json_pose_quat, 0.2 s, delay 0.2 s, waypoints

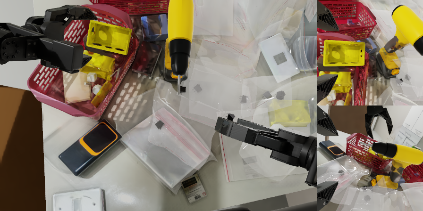R 302 -82 177, 53 70 -48, 10 -61 -79, 86. L 535 176 155, 37 -55 -75, -75 29 -59, 82. Camera 147 73 846, 30 -4 -95, -12 -99 0
{"right": {"position": [0.302, -0.082, 0.177], "rotation": [0.436, -0.856, 0.076, -0.268], "gripper": 0.086}, "left": {"position": [0.535, 0.176, 0.155], "rotation": [0.019, -0.477, 0.804, -0.355], "gripper": 0.082}}

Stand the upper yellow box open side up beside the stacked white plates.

{"right": {"position": [0.302, -0.082, 0.176], "rotation": [0.439, -0.854, 0.073, -0.269]}, "left": {"position": [0.540, 0.172, 0.147], "rotation": [0.021, -0.477, 0.804, -0.354], "gripper": 0.083}}
